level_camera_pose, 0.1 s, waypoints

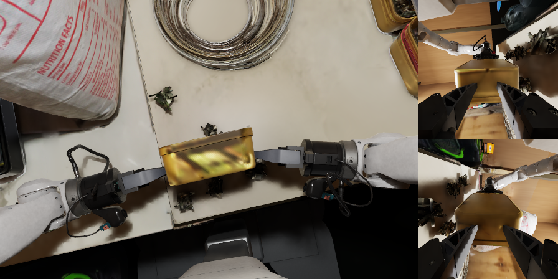R 49 726 67, -100 -2 6, 1 -100 -9, 50. L -141 727 29, 96 1 28, -4 99 9, 49. Camera 852, -7 99 13, 100 7 0
R512681267400498506501400491050 L465682257596501528496599509049

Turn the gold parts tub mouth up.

R511681268400496492506404472049 L466681258597500523493596528050
